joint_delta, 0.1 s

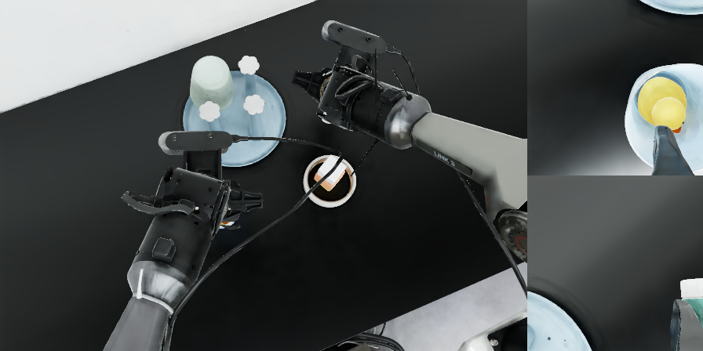R joints 18 124 -82 -36 40 86, 473 -233 87, 38 -27 -88, -67 -74 -7, 18. L joints -37 122 -92 5 54 -19, 374 23 120, 18 -7 -98, -39 -92 0, 28. Camera 226 8 765, 23 -10 -97, -41 -91 0

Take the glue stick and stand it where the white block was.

R520424548601527460496 L488439590540406494499
